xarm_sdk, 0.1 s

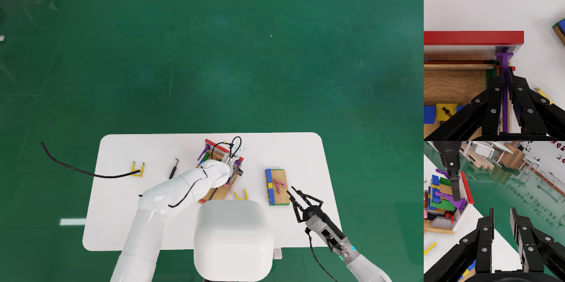R 446 -299 322, 80 58 -11, 54 -64 55, 21. L 610 -94 162, 45 -24 -86, -48 -88 0, 6. Camera 75 8 1393, 47 1 -88, 4 -100 1
right.set_servo_cartesian([446.2, -299.4, 322.0, 101.5, -55.7, 116.5])
right.set_gripper_position(169)
left.set_servo_cartesian([610.2, -93.5, 161.7, -179.9, -30.5, -28.5])
left.set_gripper_position(48)

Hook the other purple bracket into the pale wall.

right.set_servo_cartesian([446.2, -299.5, 322.0, 101.5, -55.7, 116.4])
right.set_gripper_position(170)
left.set_servo_cartesian([610.9, -98.6, 162.7, -180.2, -30.5, -28.6])
left.set_gripper_position(0)
